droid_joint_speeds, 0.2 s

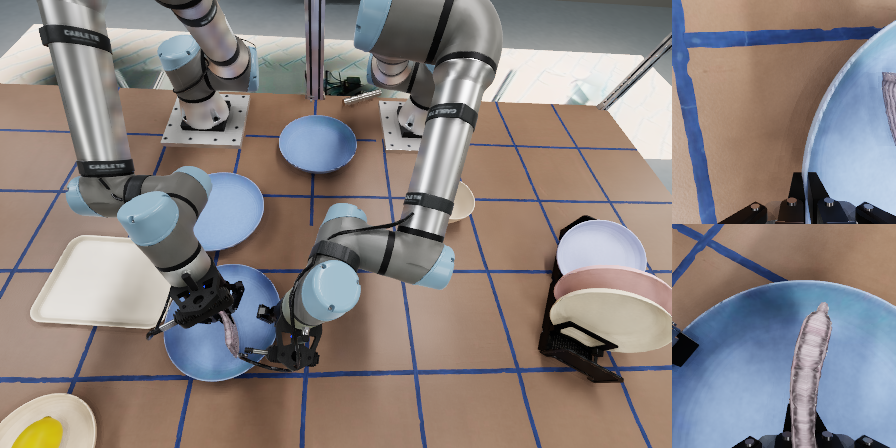R joints 91 -57 103 -157 -80 -28, 685 -178 49, 34 19 -92, 50 -86 0, 6. L joints -107 -139 -70 -56 70 -12, 686 -69 34, -4 -36 -93, -9 -93 36, 5. Camera 813 17 707, -50 6 -87, 2 100 6

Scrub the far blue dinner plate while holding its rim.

[0.04, -0.06, 0.13, -0.07, -0.01, 0.04, 1.00, 0.00, 0.00, 0.00, 0.00, 0.00, 0.00, 1.00]
